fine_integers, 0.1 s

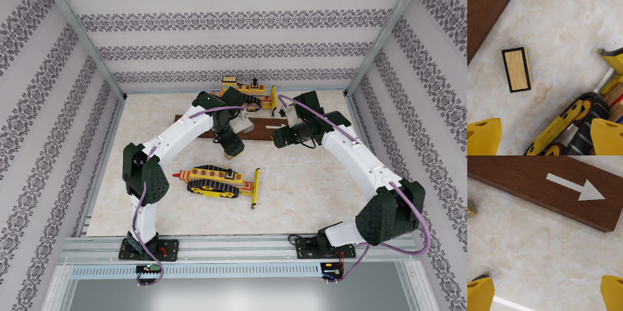R 352 -189 183, 47 17 -87, 35 -94 0, 77. L 336 16 159, 12 -22 -97, -84 -54 2, 64. Camera -102 2 848, 49 1 -87, -1 -100 -1
35194,-18904,18319,-29075,-5192,-7723,7729,33587,1552,15942,26249,-14296,3122,6445

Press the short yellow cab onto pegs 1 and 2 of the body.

34162,-19404,20108,-29071,-5087,-7820,7750,36199,2118,11932,27108,-13034,3692,6506
